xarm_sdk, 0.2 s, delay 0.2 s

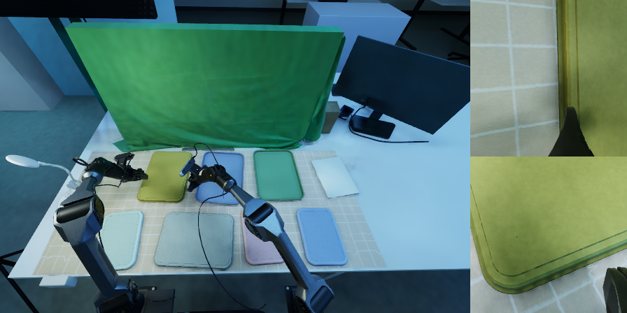R 469 161 53, 30 61 -73, 90 -43 2, 0. L 474 395 62, 37 -30 -88, -3 -95 32, 50. Camera -43 -36 870, 63 -2 -78, 0 -100 2
right.set_servo_cartesian([469.4, 160.8, 53.2, 178.5, -42.9, 65.6])
right.set_gripper_position(0)
left.set_servo_cartesian([474.3, 395.2, 61.8, 160.3, -20.9, 5.3])
left.set_gripper_position(429)

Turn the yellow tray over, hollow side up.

right.set_servo_cartesian([464.5, 167.6, 52.1, 179.5, -42.8, 65.2])
left.set_servo_cartesian([475.6, 398.9, 58.2, 160.4, -21.8, 3.5])
left.set_gripper_position(430)
